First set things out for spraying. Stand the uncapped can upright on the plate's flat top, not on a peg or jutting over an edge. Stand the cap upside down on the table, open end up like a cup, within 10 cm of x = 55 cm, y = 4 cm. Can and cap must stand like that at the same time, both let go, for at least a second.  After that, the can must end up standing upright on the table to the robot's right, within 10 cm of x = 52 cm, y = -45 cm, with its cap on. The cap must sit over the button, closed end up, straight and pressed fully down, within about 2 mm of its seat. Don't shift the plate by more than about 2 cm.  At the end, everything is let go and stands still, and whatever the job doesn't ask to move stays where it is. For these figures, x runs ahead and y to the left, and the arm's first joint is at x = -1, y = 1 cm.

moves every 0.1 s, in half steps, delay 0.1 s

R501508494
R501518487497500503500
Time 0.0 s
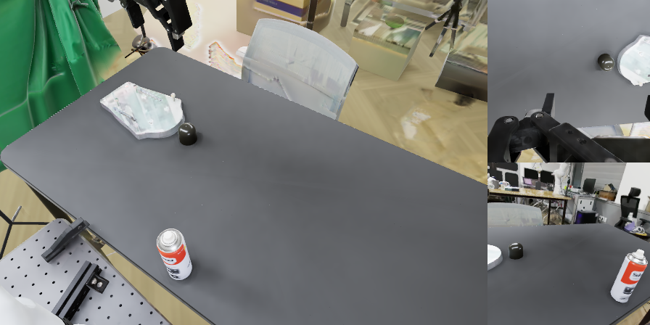C551 R465580381504599514423494564088e406511265

R504542467491500505500
R506562450488500508500
R511594424482502512500
R517616402478500515500
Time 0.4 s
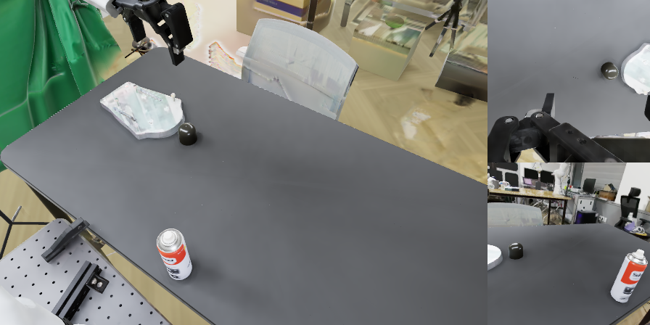C551 R465586377501600510424495564088e407511265

R518638384475500517500
R520650374472500518500
R520658369470500518500
R521660372471500516500
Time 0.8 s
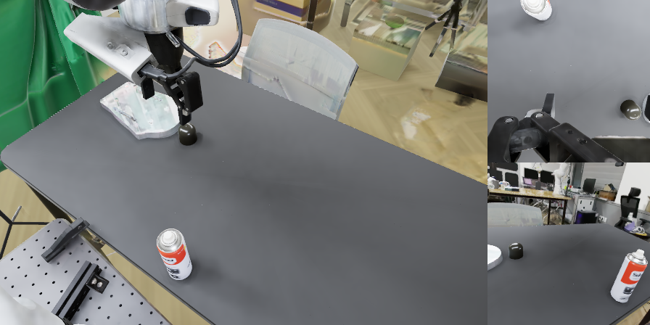C551 R466607361491600496425496566088e408511266

R522656379474498515500
R524650386476498516500
R522628405481498514500
R522608420484498512500
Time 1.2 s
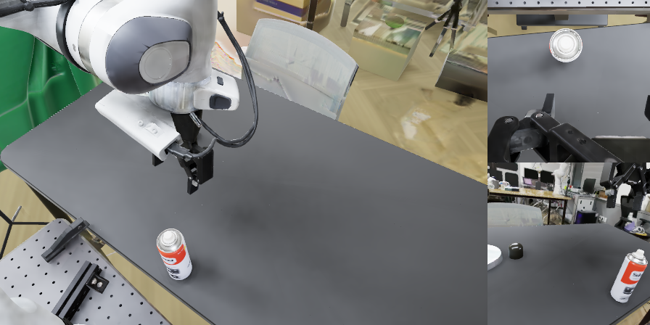C551 R468630342482597481426499567088e413510271

R520578445488498508500
R517554462492498503500
R515530480
R515514491
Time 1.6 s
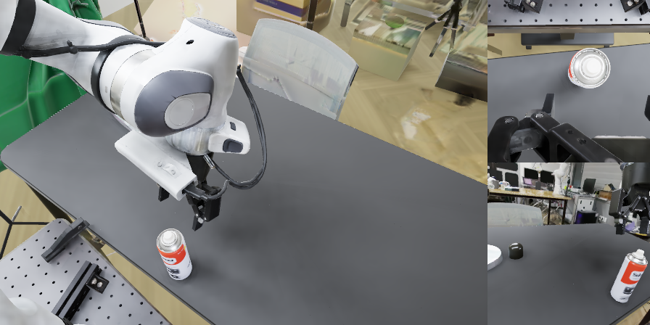C551 R469642333476594474426500567088e419509277

R515504496
R514502497
R514502497
R514502497
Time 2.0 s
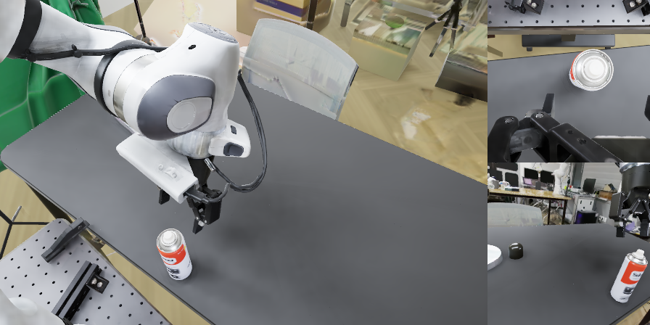C551 R469643333476593474426500567088e420509278

R511502496
R508502497
R503500497
hold
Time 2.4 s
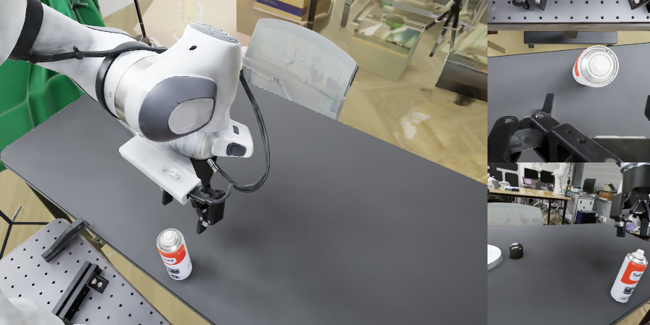C551 R470643332477594474425500566088e420509278

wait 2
R495498498
R489496495
R482500490
R477502488
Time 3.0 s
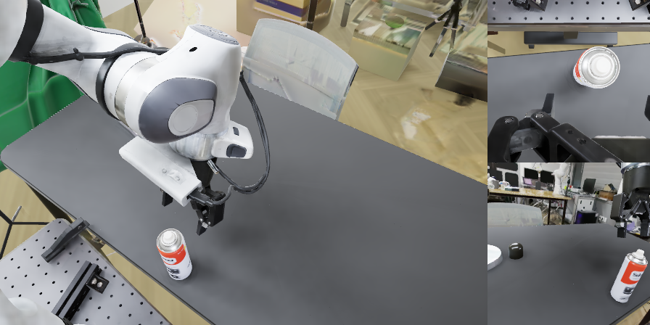C551 R470643332477594474425500566088e420509278

R470514485
R466526483
R466546483
R466560483
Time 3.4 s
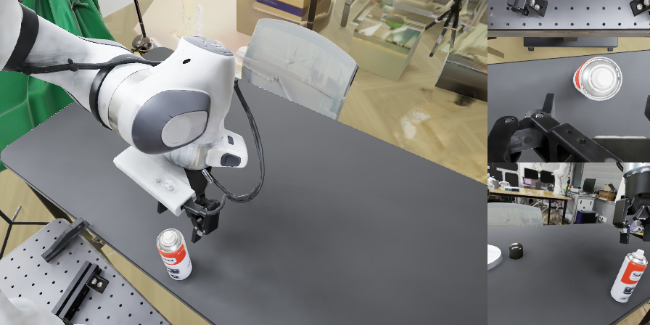C551 R467647329477594474425500566088e419509277

R470564485
R473564488
R478550495
R483538499
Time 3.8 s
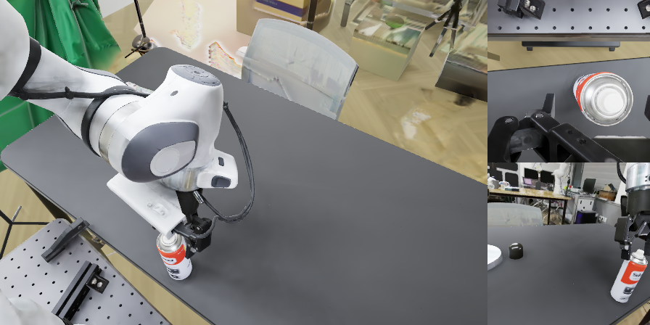C551 R464655325478594475425500566088e421509279

R487522505
R490512507
R492504509499500502460
R492502509499500502460
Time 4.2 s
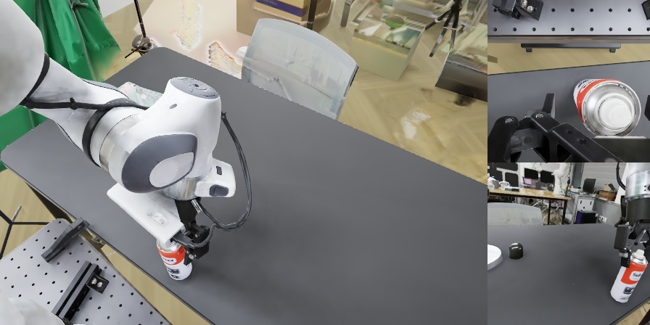C551 R463659324478594475425500566087e423509281

R492502509499500502460
R492502509499500502460
R493500510499500502460
R494500508499502502460
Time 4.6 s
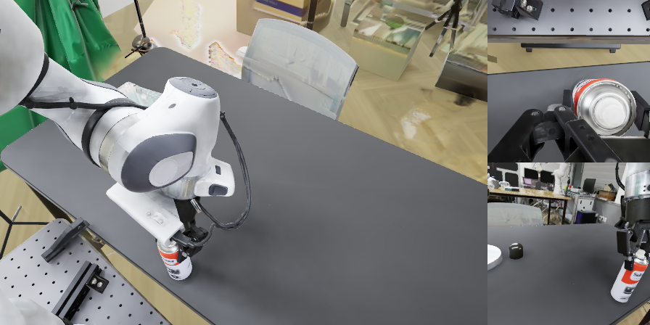C551 R463659325478594474425500566055e423509281

R497490507499502502460
R498480505499504502460
R498454505499504502460
R499428508
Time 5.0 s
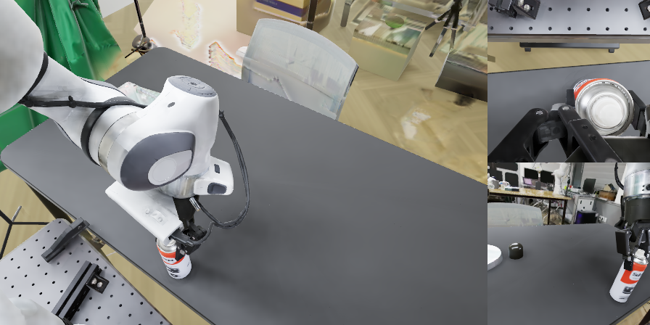C551 R462659325478594475425500566052e423509282

R493402525500508500490
R489386545501512498490
R477390577499520497490
R471400601499526497490
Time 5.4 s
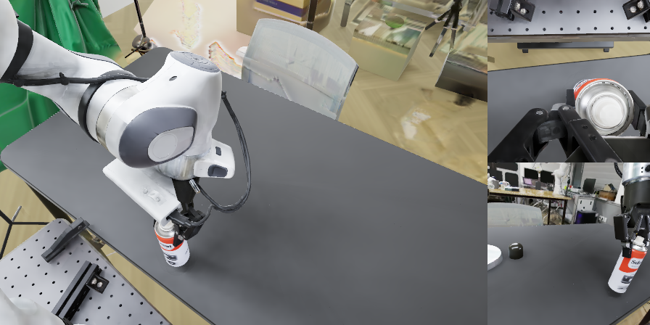C551 R462649331476594476427499568052e419509278

R464428633498534499490
R460452655497540501490
R458474671494544504490
R459488683493546506490
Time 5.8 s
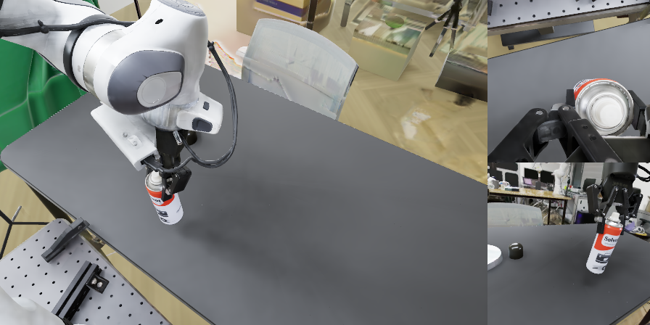C551 R457639348475595482437499578052e417509278

R462496691493546506490
R466500697493546506490
R468502702494548504490
R471502706497548503490
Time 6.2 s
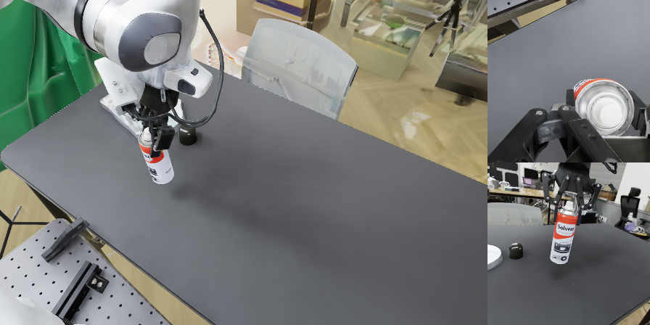C551 R449638374470595486455499589052e425510292

R471502706497548503490
R471500706497548503490
R472500704497548501490
R472500704499548502490
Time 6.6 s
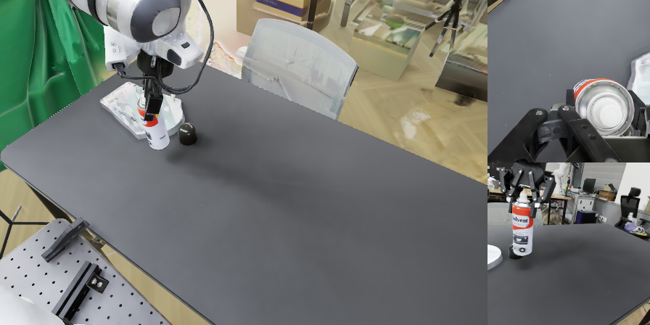C551 R442639406467594494480500598052e433517311

R478508685499544502490
R482514667497540501490
R492526632497532501490
R501536607498524499490
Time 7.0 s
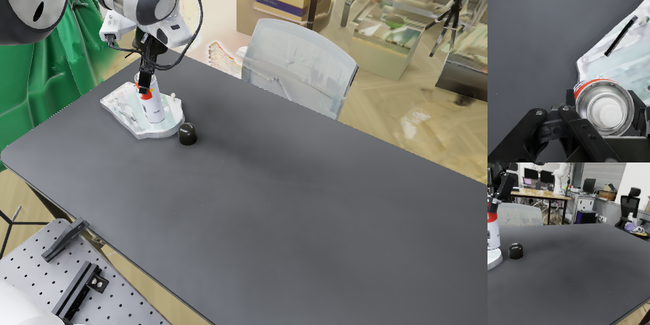C551 R435641431465594500500500600052e437527325

R511544570499516497490
R518546545500510496490
R522540525498508495490
R523532517499506493490
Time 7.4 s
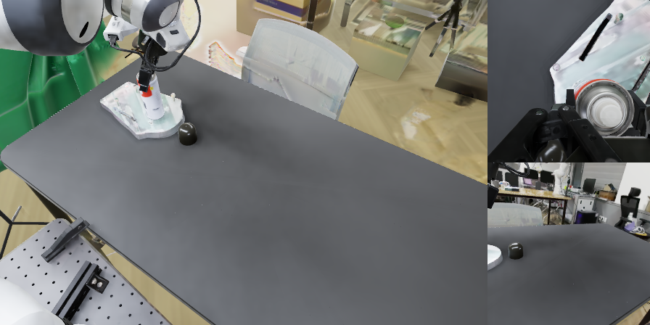C551 R433648441463593503507500600052e439534333

R523518512499504493490
R522508510501502494490
R521502507501502494490
R522504505499502493490
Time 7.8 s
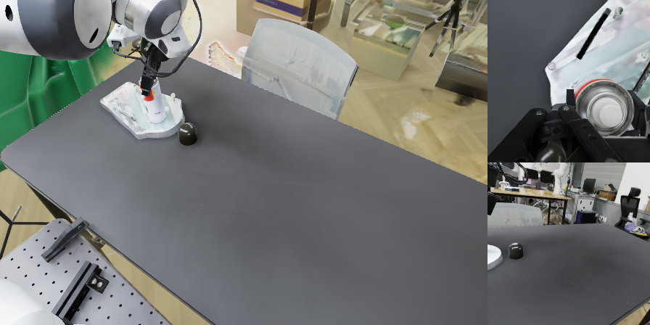C551 R433653442463593503509500600052e440537336

R522504505499502493490
R522504505499502493490
R523504503499502493490
R523504503499502493490
R521504503501500494537
R515502500500500496537
R510502498499500497537
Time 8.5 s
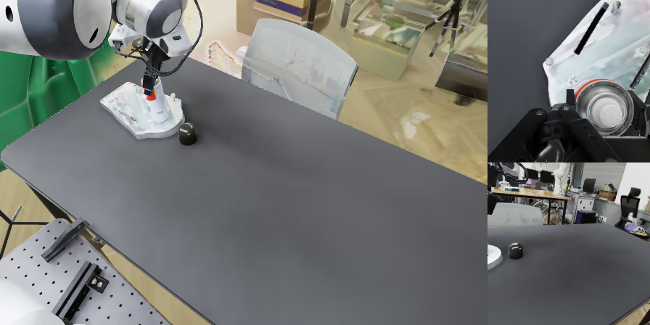C551 R435654443465594503509500600056e439537336

R503498499500500500529
R497494501500500500520
R495492502500500500512
R496492500
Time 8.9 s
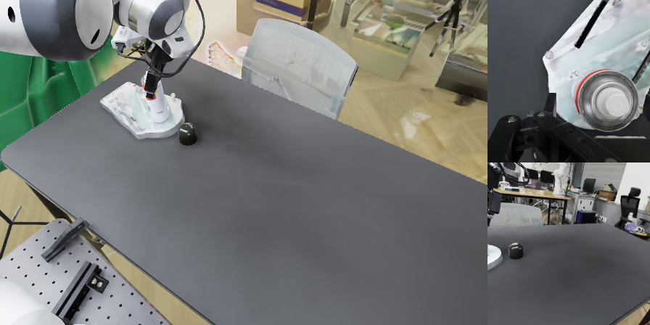C551 R437655443466594503509500600087e440538337

R496494498
R497496497
R500496496
R500496496
R500496496
R500496496
R500496496
R500496496
R500496496
R500496496
R500498496
R499498493
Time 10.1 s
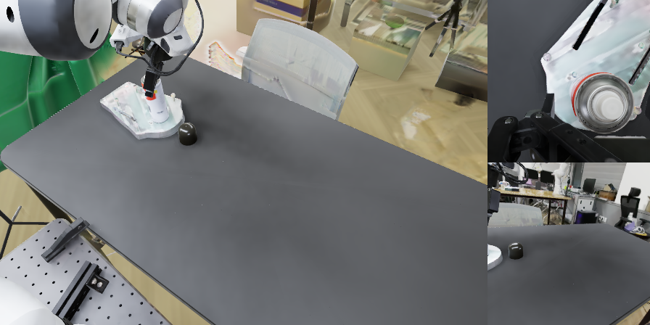C551 R436654444466594503510500600088e439537337

R499500493
R500500496
R500500496
hold
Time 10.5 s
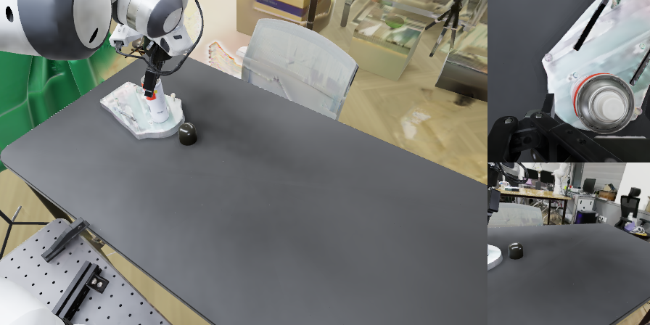C551 R436654443466594503509500600088e439537336

hold
R503492497
R506486496
R514464497
R521444496
R532422492502492496500
R539408491501484492500
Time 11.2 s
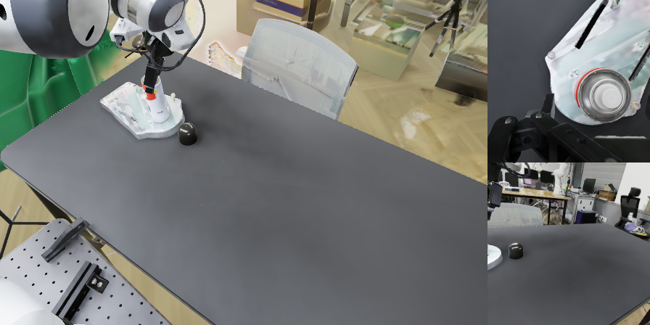C551 R438649442466594502509501600088e439535334

R545406482502462481500
R548410475504442471500
R546434465510414458500
R543456458515396450500
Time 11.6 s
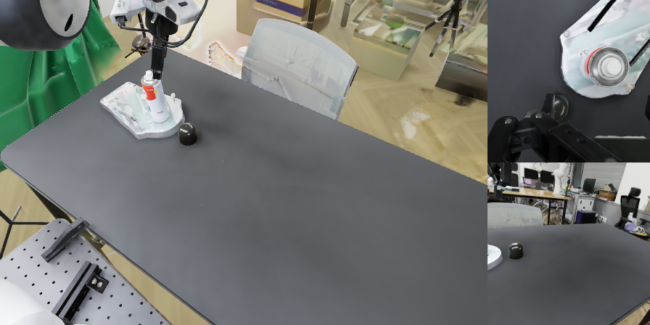C551 R446635438477597498491500600088e438530329

R536494448527380444500
R530524441536372444500
R527562433546370450500
R525588424552372457500
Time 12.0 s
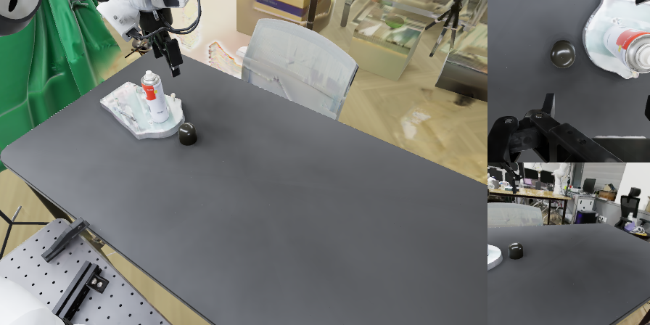C551 R453633433506600505438500579088e433523321

R524616421554380467500
R526632422555388474500
R521632437551402483500
R515628456546412490500
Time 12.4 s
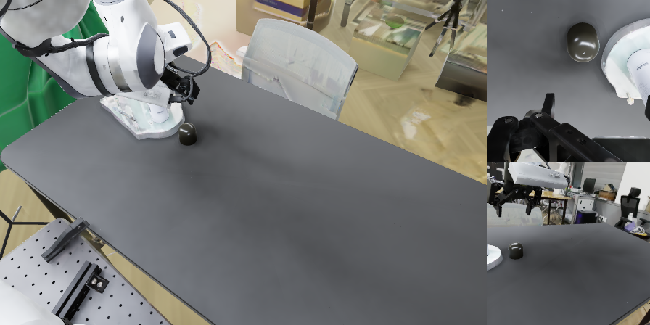C551 R458650422511593535405499531088e436520315

R506608485539430495500
R502590510535446500500
R497560527527464503500
R492536538521476503500
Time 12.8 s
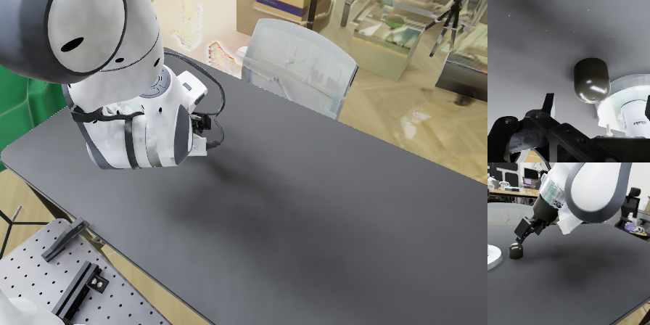C551 R460666414500587550400500500088e451527319

R494514543515486500500
R497500542513492499500
R497494538512494499500
R499494532511494500500
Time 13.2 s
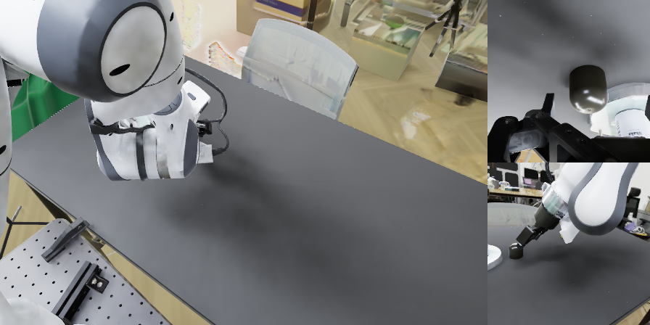C551 R460671415495585553400499492088e457533322

R500496530511496500500e516518507
R501496529511496500500
R503500523509496500500
R504504515
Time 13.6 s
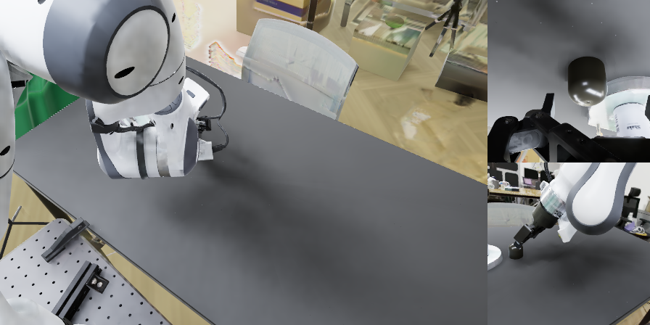C551 R459670417494583555401500490088e458534322

R503504508
hold
hold
R499496497
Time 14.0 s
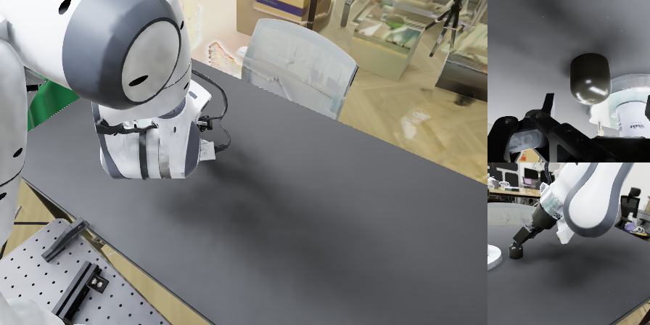C551 R460671419493582557401500489088e460536323

R499496497
R502496496
R502496496
R502496496
R500496496
R499496497
R499496497
R500502500
R499506502
R499520513
R497534521
R496554535
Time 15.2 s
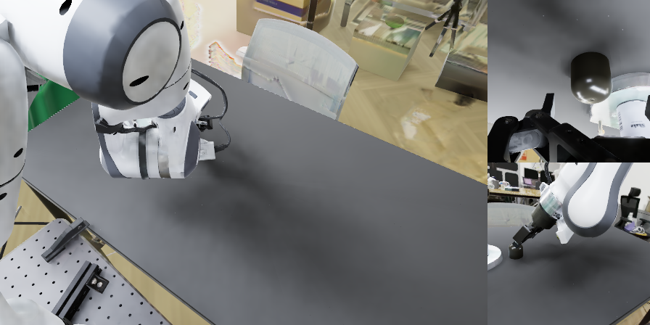C551 R460671419494582558401500489088e460536323

R495574546
R498580549
R498578549
R502564540
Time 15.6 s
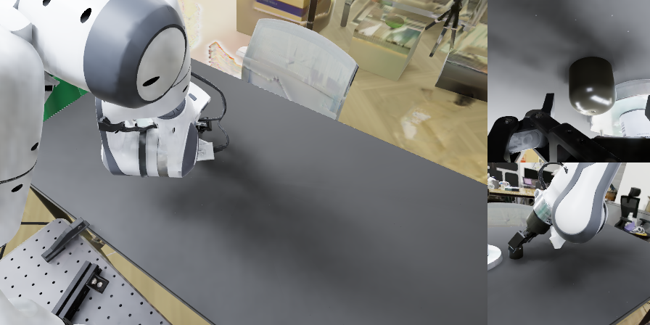C551 R458677423494582556401500489088e460541329

R503550532
R506536522
R506526516
R503520512501500498460
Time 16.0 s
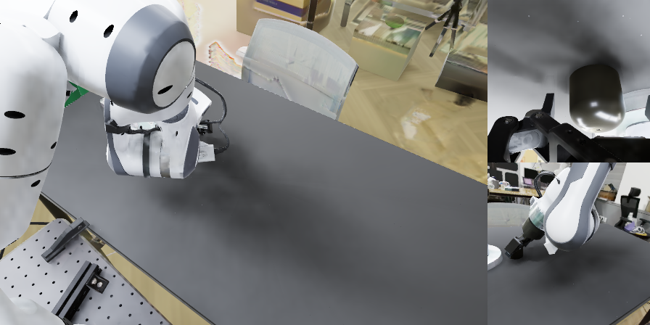C551 R458682427493582557401499489088e461546333

R502516510501500498460
R501516507501500498460e503514508
R501514507500500500460e506514507
R498510505500500500460
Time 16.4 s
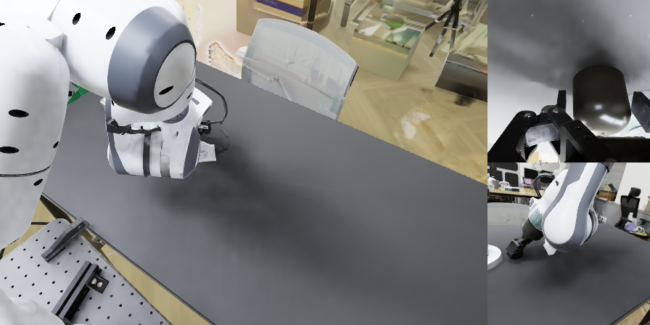C551 R459684427494582557401500489062e461547334

R498504505501500503460
R497492501500500500460
R498484499499500502460
R501468492495508502460
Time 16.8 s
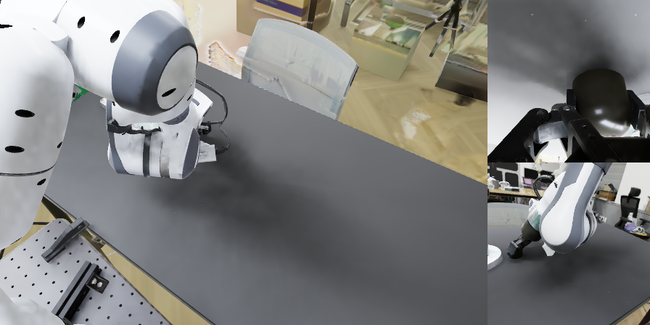C551 R459684428494582557401500489051e461548334

R506450487489514500490
R517436470473534501490
R521426452458552501490
R530428426439576510490
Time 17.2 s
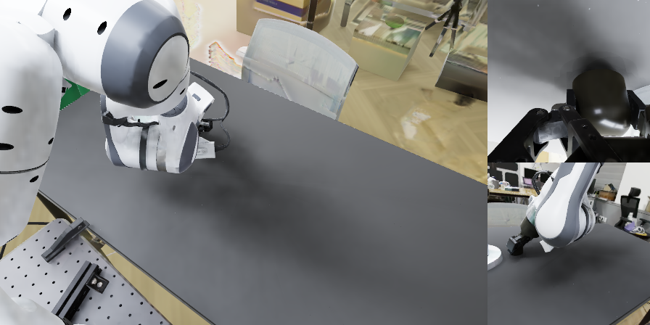C551 R462682429499584554400499498051e456544334

R536428409427596516490
R540440393418614532490e388420462
R551454389418626543490
R557470390423632560490
